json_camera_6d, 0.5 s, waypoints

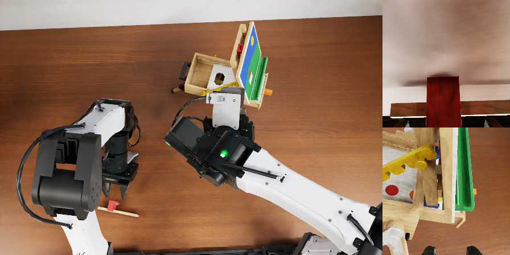R 107 -34 711, 38 -56 73, 92 12 -39, 19. L -202 177 848, -13 87 47, 98 19 -8, 41. Camera 896, 0 -37 -93
{"right": {"position": [0.107, -0.034, 0.711], "rotation": [-0.132, -0.818, -0.560, 0.915, 0.117, -0.386], "gripper": 0.019}, "left": {"position": [-0.202, 0.177, 0.848], "rotation": [0.156, -0.448, 0.880, 0.979, 0.186, -0.079], "gripper": 0.041}}

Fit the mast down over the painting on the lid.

{"right": {"position": [0.108, -0.034, 0.710], "rotation": [-0.132, -0.817, -0.562, 0.915, 0.119, -0.387], "gripper": 0.018}, "left": {"position": [-0.206, 0.191, 0.857], "rotation": [0.130, -0.466, 0.875, 0.985, 0.163, -0.059], "gripper": 0.042}}
